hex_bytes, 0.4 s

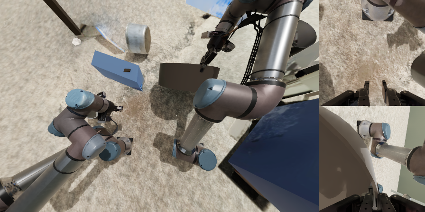R 212 441 324, -46 47 -76, -1 -85 -52, 6. L -314 610 137, -1 100 9, -100 -1 2, 26. Camera 837, -4 97 26, 100 4 0

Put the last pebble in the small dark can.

8097F7801800800800FFF80C7777E480280C831B2F
